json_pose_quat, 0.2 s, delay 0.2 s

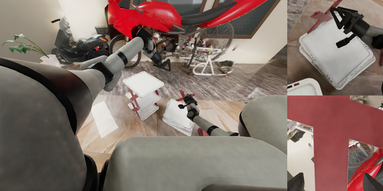R 606 -369 179, 91 -36 -19, 40 70 59, 53. L 600 -90 468, 4 -70 -71, -90 -34 28, 89. Base. Camera 63 59 751, 70 0 -71, 0 -100 0
{"right": {"position": [0.606, -0.369, 0.179], "rotation": [0.629, 0.379, 0.673, 0.088], "gripper": 0.053}, "left": {"position": [0.600, -0.090, 0.468], "rotation": [0.310, 0.787, -0.485, 0.219], "gripper": 0.089}, "base": [0.000, 0.000, 0.000]}

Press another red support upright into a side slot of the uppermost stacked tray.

{"right": {"position": [0.573, -0.356, 0.221], "rotation": [0.606, 0.403, 0.673, 0.129], "gripper": 0.054}}
